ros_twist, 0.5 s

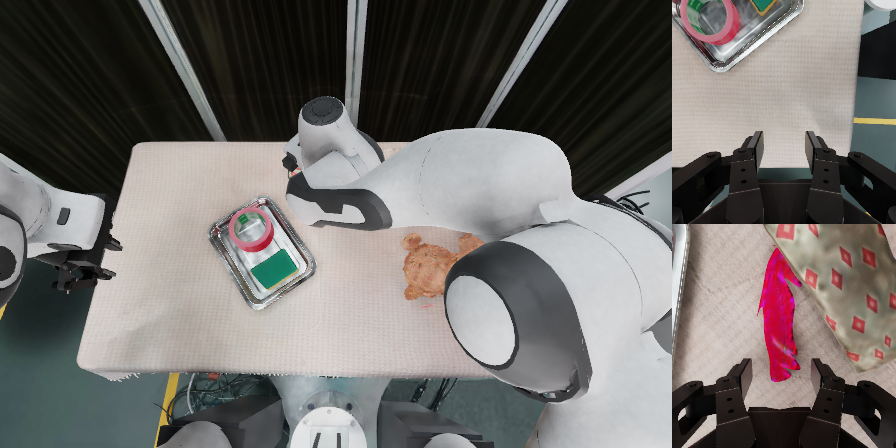R 568 27 36, -2 2 -100, 80 -60 -3, 52. L 335 365 273, 0 1 -100, -100 -2 0, 38. Camera 188 -22 846, 36 2 -93, 4 -100 -1

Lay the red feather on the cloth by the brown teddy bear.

right_twist: {linear: {x: 0.000, y: -0.001, z: 0.000}, angular: {x: 0.00, y: 0.01, z: 0.00}}
right_gripper: {position: 0.052}
left_twist: {linear: {x: 0.000, y: 0.000, z: 0.000}, angular: {x: 0.00, y: 0.00, z: 0.00}}
left_gripper: {position: 0.038}
